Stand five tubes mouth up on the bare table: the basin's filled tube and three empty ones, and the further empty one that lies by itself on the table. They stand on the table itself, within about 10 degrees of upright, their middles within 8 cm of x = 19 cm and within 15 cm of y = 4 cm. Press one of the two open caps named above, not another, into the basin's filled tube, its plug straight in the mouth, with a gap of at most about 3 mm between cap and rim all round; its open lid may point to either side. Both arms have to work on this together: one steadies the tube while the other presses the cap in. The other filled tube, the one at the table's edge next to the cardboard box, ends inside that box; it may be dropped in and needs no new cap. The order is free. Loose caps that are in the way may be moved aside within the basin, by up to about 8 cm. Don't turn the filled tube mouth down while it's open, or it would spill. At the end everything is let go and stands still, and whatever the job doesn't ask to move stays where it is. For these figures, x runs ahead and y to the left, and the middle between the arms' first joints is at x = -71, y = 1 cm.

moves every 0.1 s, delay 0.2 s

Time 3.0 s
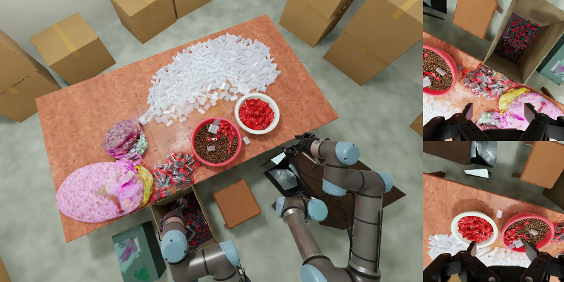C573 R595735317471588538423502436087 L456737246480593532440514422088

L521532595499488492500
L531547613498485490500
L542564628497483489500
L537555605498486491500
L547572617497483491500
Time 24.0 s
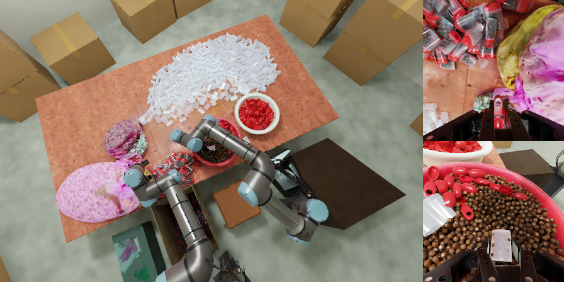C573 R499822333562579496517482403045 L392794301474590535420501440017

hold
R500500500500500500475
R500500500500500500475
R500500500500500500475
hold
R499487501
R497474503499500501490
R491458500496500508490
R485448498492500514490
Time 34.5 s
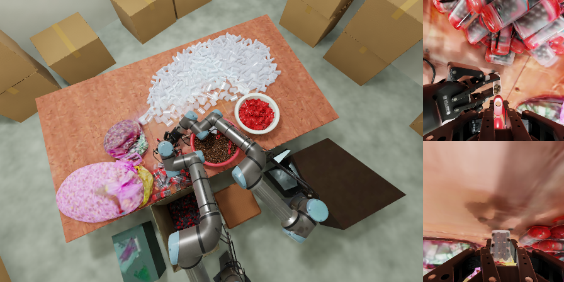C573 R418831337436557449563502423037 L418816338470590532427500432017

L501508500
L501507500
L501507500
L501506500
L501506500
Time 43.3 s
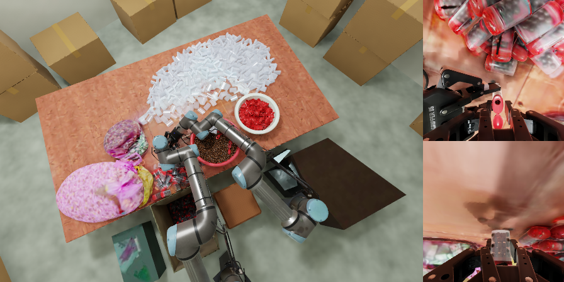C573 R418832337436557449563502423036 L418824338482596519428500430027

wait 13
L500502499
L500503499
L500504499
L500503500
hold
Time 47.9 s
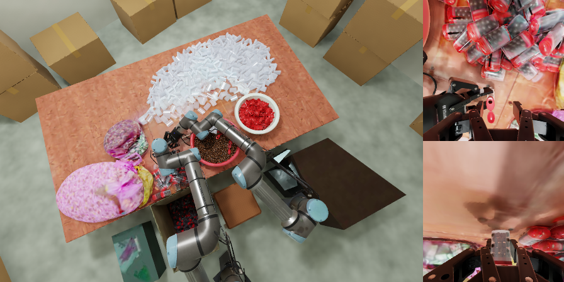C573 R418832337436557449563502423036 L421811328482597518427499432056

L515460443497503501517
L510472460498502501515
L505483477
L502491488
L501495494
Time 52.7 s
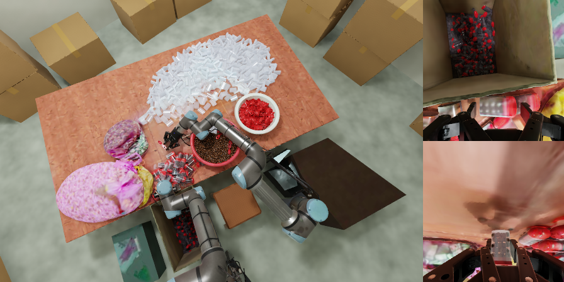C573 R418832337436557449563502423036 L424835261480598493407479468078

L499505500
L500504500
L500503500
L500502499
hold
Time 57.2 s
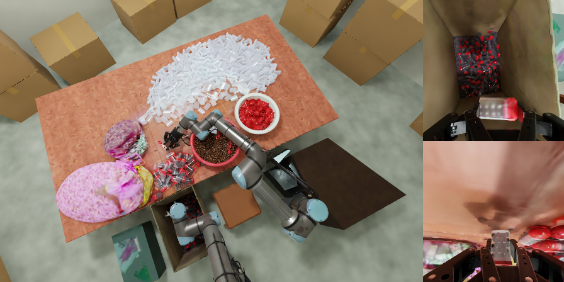C573 R418832337436557449563502423036 L444830232480598493407479468064

hold
hold
hold
hold
hold
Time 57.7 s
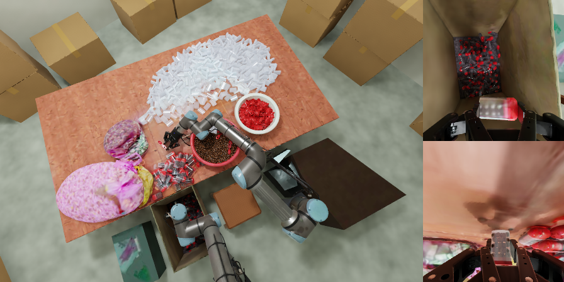C573 R418832337436557449563502423036 L444830231480598493407479468064

hold
L499500500500500500524
L499500500500500500524
L500499500500500500524
L500499500500500500524
L500480498500500500514
L500461496
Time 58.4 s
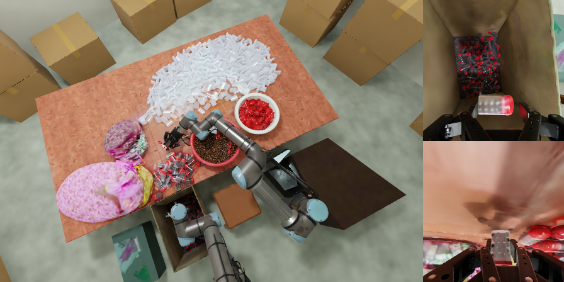C573 R418832337436557449563502423036 L444830231480598493407479468081

L500446487
L500436477
L500433467
L500432460
L501432456
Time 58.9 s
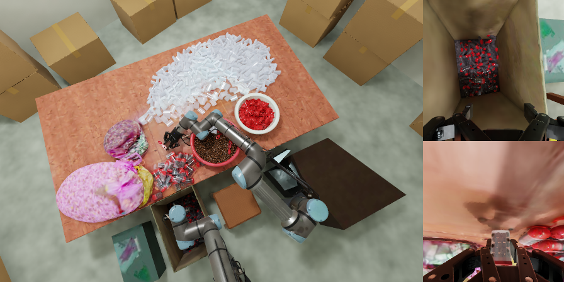C573 R418832337436557449563502423036 L444819229480598493407479468088

L501432453
L501432452
L501432452
L501449463
L501465474
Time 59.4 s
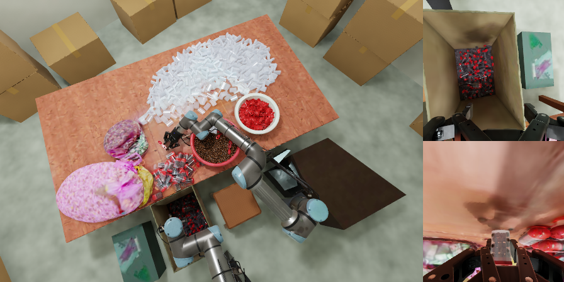C573 R418832337436557449563502423036 L444799216480598493407479468088

L501480485
L501490492
L500496496
L500498498
hold
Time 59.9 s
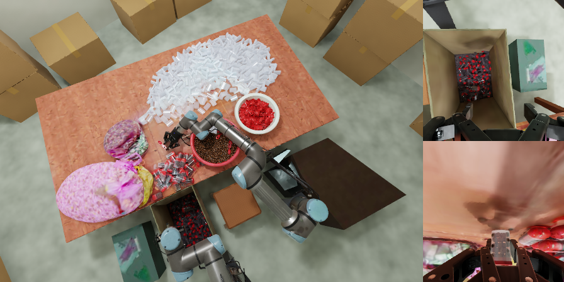C573 R418832337436557449563502423036 L444788208480598493407479468088

hold
hold
hold
R500501500500500500514
R500501500500500500509
R500501500500500500509
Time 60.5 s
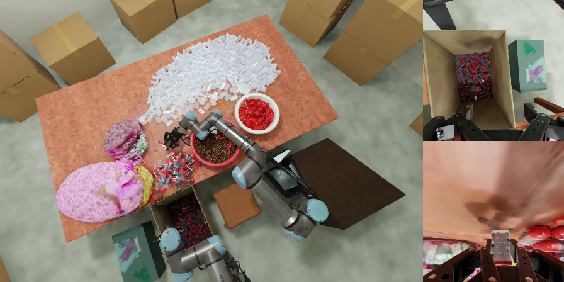C573 R418832337436557449563502423036 L444788208480598493407479468088

R500501500500500500509
R506490504501500500509
R512480508502500499500
R521474510508499496500
R528469510514498493500
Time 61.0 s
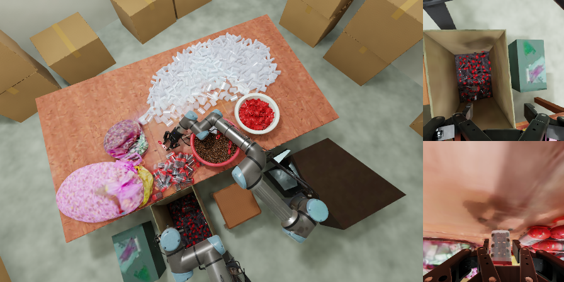C573 R418831337436557449563502423045 L444788208480598494407479468088

R534471508520497490500
R538472507524497488500
R540473506526497487500
R540473505528497486500
R541473505528496485500
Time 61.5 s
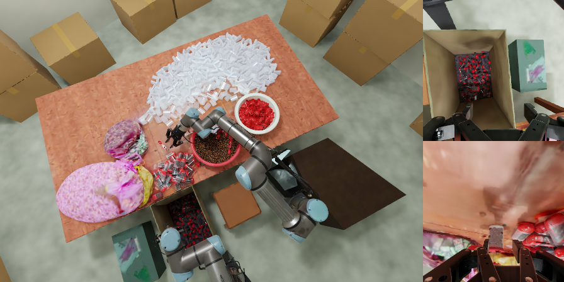C573 R428823340443571459566509425045 L444788208480598494407479468088

R541473505529496485500
R541473505529496485500
R541473505529496485500
R541473505529496485500
R541473505529497485500
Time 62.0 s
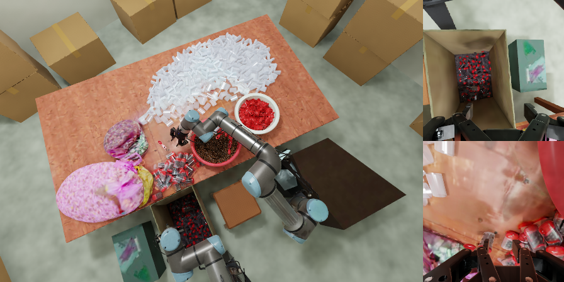C573 R438816342455587478570519431045 L444788208480598494407479468088

R541473505529497485500
R541473505529497485500
R541472505529496485500
R541472505529496485500
R541472505529496485500
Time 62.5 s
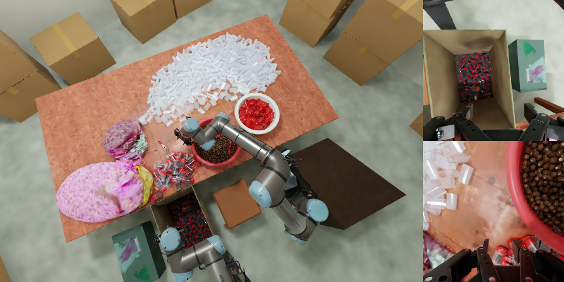C573 R451809343470595504576526441045 L444788208480598493407479468088

R541472505529496485500
R541472505529496485500
R541471505529496485500
R541471505529496486500
R541471505529497486500
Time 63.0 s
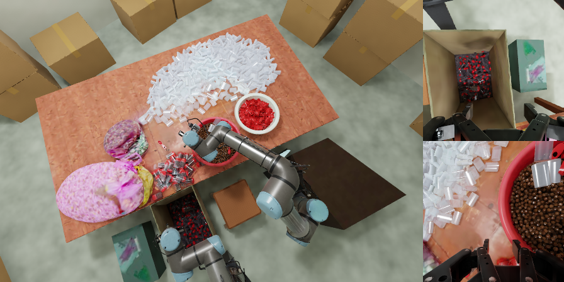C573 R464801345486593535584529454045 L444788208480598493407479468088

R531477503522497489500
R522484502515498492500
R513490500509499496500
R506494500504500498500
R503497500
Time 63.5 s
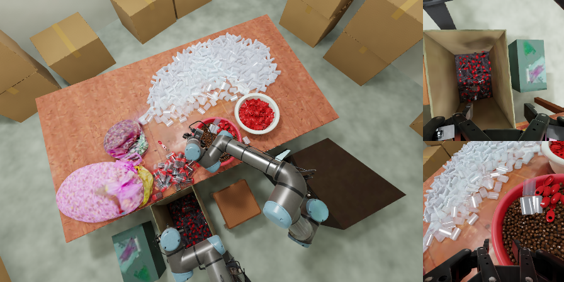C573 R473794346495584554588529463045 L444788208480598493407479468088

R501498500
hold
hold
R504505505503500498500
R515517518509500494500
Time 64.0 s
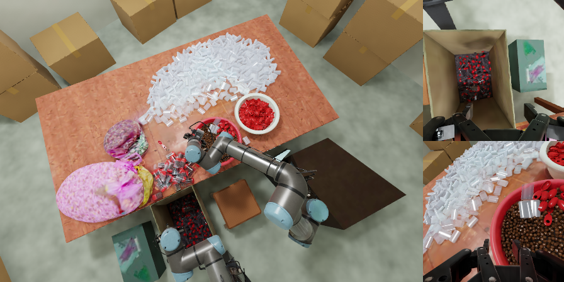C573 R475793346496582557589529464045 L444788208480598493407479468088

R531532534518501489500
R550546545526503483500
R566551548531505479500
R573547542530506477500
R565537530525506480500
R548525518517505486500
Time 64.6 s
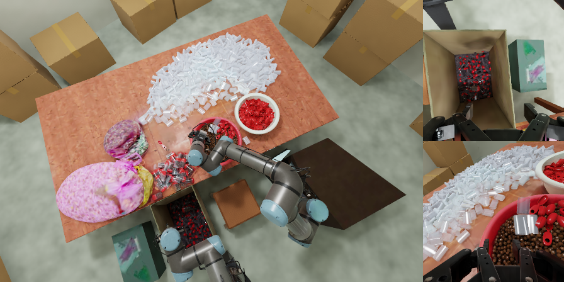C573 R485802356507569572591524468045 L444788208480598493407479468088

R530516509510503491500
R516510505505502495500
R508506503502501498500
R504505502
R502504501
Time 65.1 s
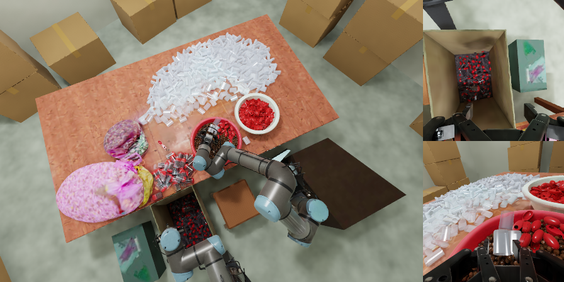C573 R498809361519554582593517467045 L444788208480598493407479468088

R501503501
R500502500
hold
hold
hold
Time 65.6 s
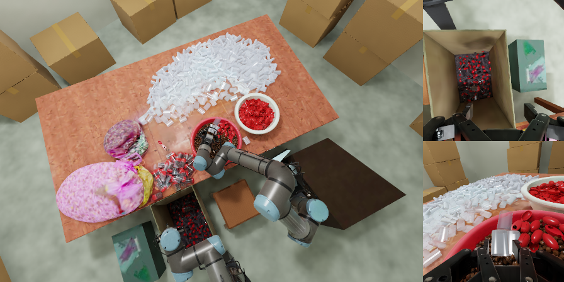C573 R499810362520553582593517467045 L444788208480598493407479468088

hold
R500502501
R500504502
R500505504
R500506504
R500506505
R500505504
R500505504
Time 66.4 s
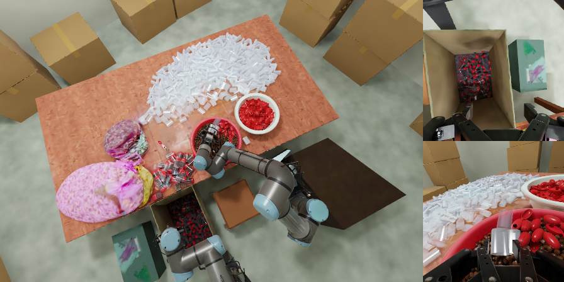C573 R499811362520554582593517467045 L444788208480598493407479468088

R500504504
R500504503
R500503503
R500503503
R500503503
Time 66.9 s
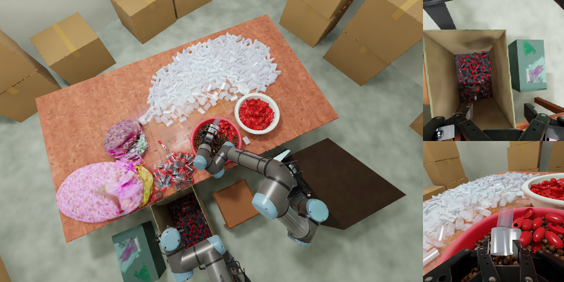C573 R499813363520554582593517467045 L444788208480598493407479468088

R500502503
R500502503
R500502503
R500503503
R500503502
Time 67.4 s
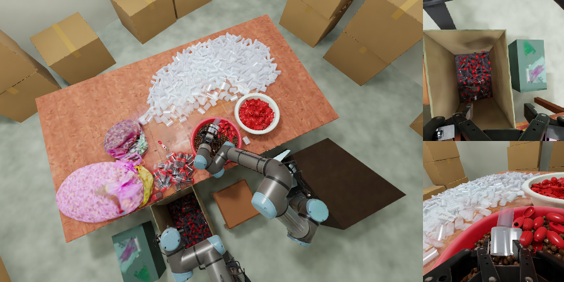C573 R499814364520554582593517467045 L444788208480598493407479468088

R500503502
R500503502
R500502502
R500501502
R500501502
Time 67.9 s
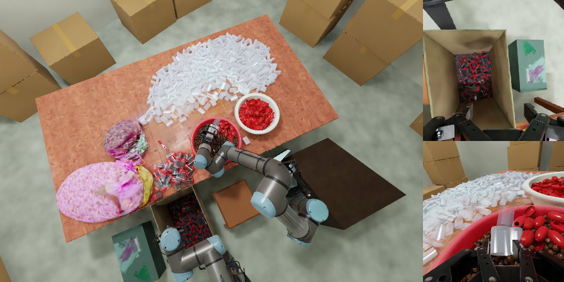C573 R499815364520554582593517467045 L444788208480598493407479468088

hold
hold
R500501501500500500466
R500501501500500500466
R500500501500500500466
hold
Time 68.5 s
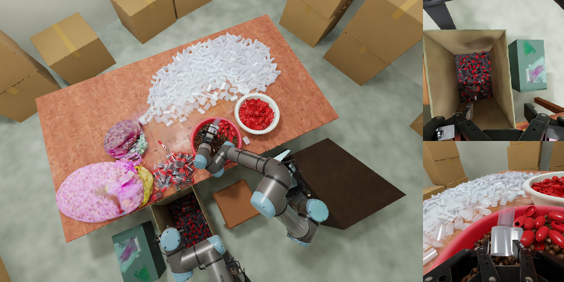C573 R499815365520554582593517467045 L444788208480598493407479468088

R501500500500500500475
R501500500500500500477
R501500500500500500477
R501500500500500500477
R501489497
R501477494
R486466491494499505490
R471457489489499509490
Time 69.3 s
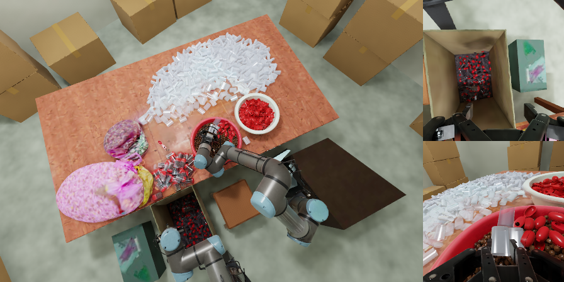C573 R499815365520554582593517467035 L444788208480598493407479468088

R454454487484499514490
R442452487480499517490
R435452486478499519490
R431451485476499520490
R429451485476499521490
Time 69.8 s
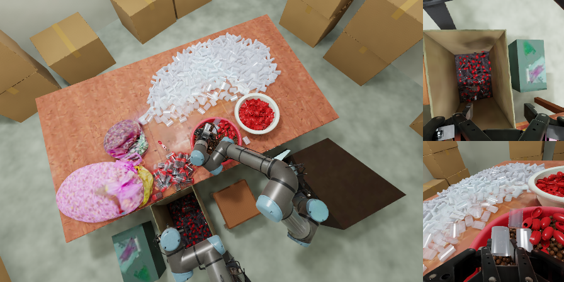C573 R490804362513565575591522465035 L444788208480598493407479468088

R429450485475499521490
R446461489481499516490
R464474492487499511490
R480485495493499506490
R490492498497500503490
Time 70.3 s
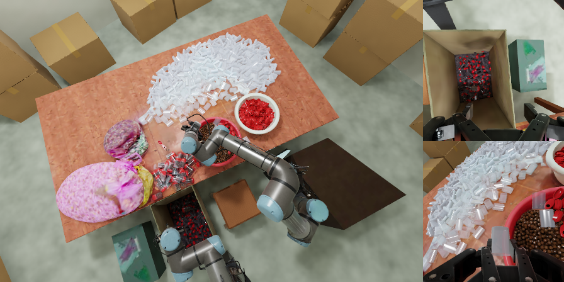C573 R468790358496583556586532460034 L444788208480598493407479468088

R495496499
R498498500
hold
hold
R498503500499500501490
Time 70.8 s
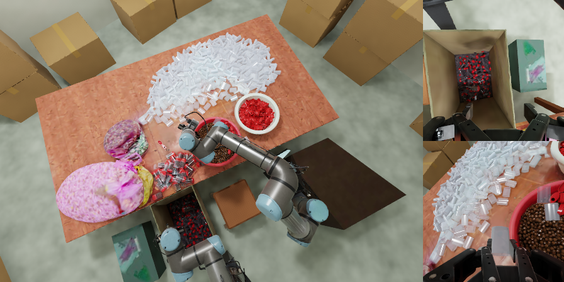C573 R465788357494584554585533459034 L444788208480598493407479468088

R493510500496500503490
R484520500492500505490
R474532499486501509490
R464544498480502512490
R455553496475503516490
R448560493470504518490
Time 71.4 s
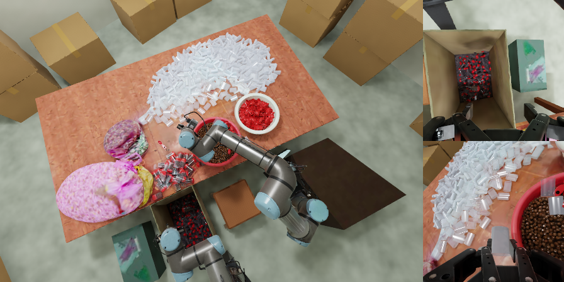C573 R462792357490587549583534457034 L444788208480598493407479468088

R444563490466506520490
R441563487462507522490
R441559485459508522490
R443554484457509523490
R447546485457509522490
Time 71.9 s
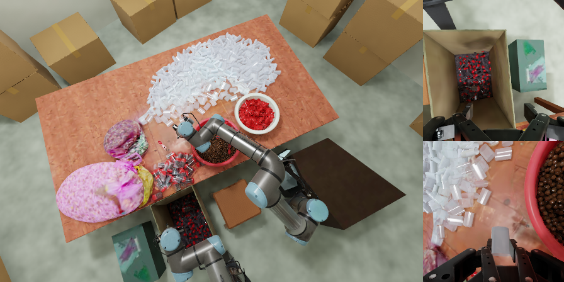C573 R444811354472594517573533440034 L444788208480598493407479468088

R452538486457509521490
R458529487458509520490
R465521490460508519490
R471514492464508517490
R478509495468507514490
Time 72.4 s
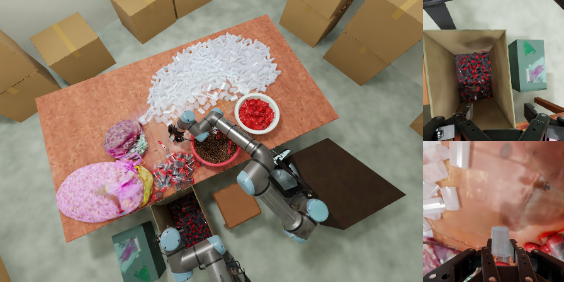C573 R430823350453586483562519424034 L444788208480598493407479468088

R484505497474506511490
R489502499481504508490
R494501500488502505490
R497501500493501503490
R499501500497501502490
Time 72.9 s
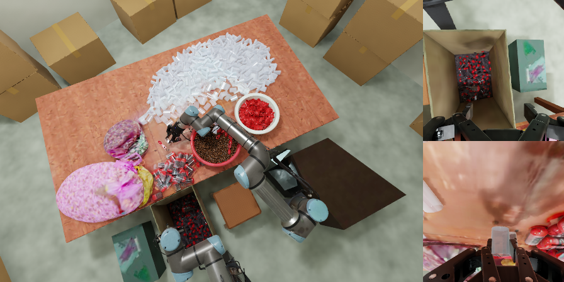C573 R423826349439570462555502416034 L444788208480598493407479468088

hold
hold
hold
R500497501
R500497501
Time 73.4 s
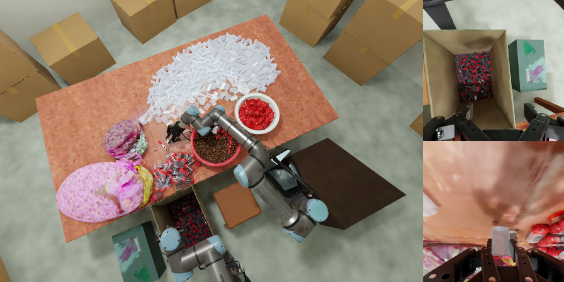C573 R423827348437567460554499416034 L444788208480598493407479468088

R500498501
hold
hold
hold
hold
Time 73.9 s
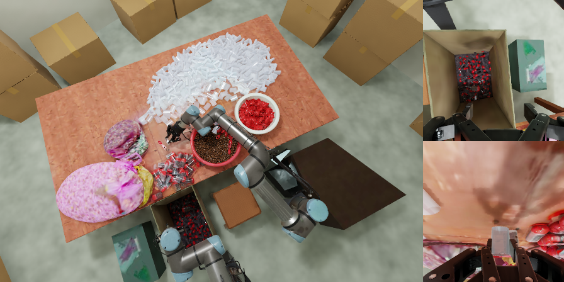C573 R423826349437567460554500416034 L444788208480598493407479468088

R500501500
R500503499
R500504499
R500505499
R500506499
R500507499
R500507499
R500508499
R500507499
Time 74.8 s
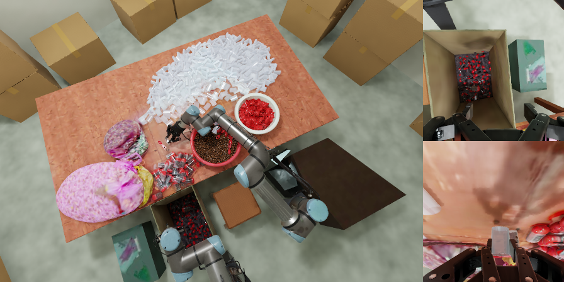C573 R423826349437567460554501416034 L444788208480598493407479468088

R500507499
R500507499
R500507499
R500506499
R500505499
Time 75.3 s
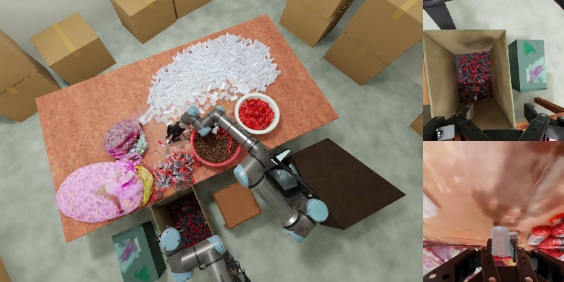C573 R423828349437567460554500416034 L444788208480598493407479468088

R500504499
R500503499
R500503499
R500502499
hold
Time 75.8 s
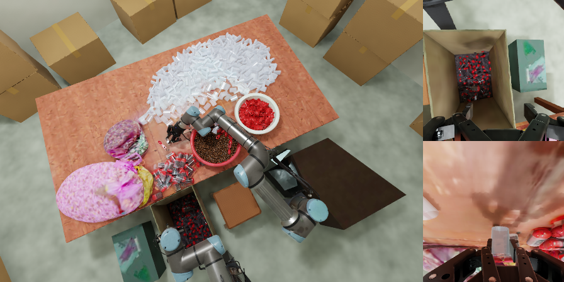C573 R423829349437567460554500416034 L444788208480598493407479468088

hold
hold
hold
R500500500499500499514
R500500500500500499512
R500500500500500499512
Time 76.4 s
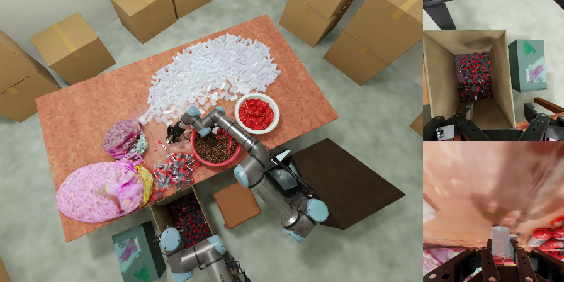C573 R423829349437567460554500416034 L444788208480598493407479468088

R500500500500500500512
R506489504500500500512
R513477508499501500500
R527465510496506497500
R539455512493511493500
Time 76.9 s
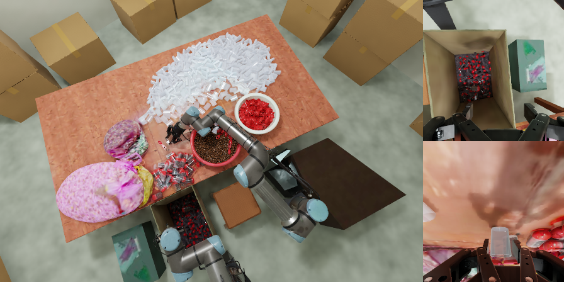C573 R423829348438567460554499416046 L444788208480598493407479468088

R549451511490516490500
R555449511488519487500
R559448510486521486500
R562448510486522486500
R563448509485523485500
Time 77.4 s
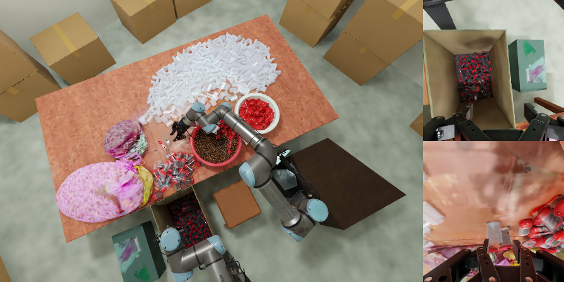C573 R434818351439569461543488411046 L444788208480598493407479468088

R564448509485523485500
R564448508485524485500
R564448508485524485500
R564448508485524485500
R563448508485524485500
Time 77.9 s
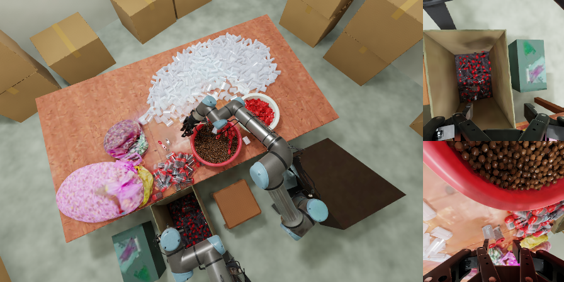C573 R453803354441572464518469407046 L444788208480598493407479468088

R548460506489518488500
R533472504492512492500
R520483503496507495500
R510490502498503498500
R506494501
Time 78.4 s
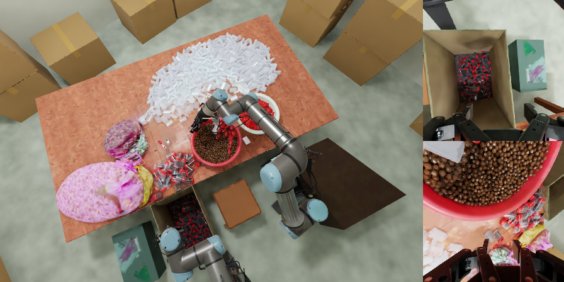C573 R469790356444576466493455411046 L444788208480598493407479468088

R503496501
R502497501
R501498500
hold
hold
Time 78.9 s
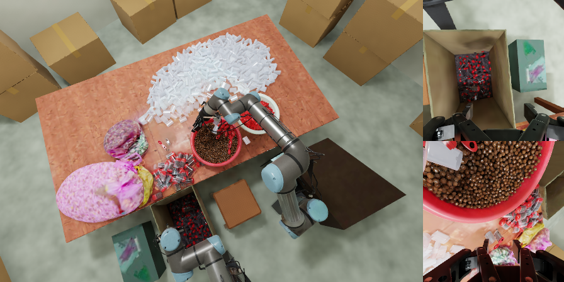C573 R471789356444576467491454411046 L444788208480598493407479468088

R500500500500501500500
R501502502498503498500
R504503505496507496500
R509505508493511493500
R514508512491515491500
R518510515488520488500
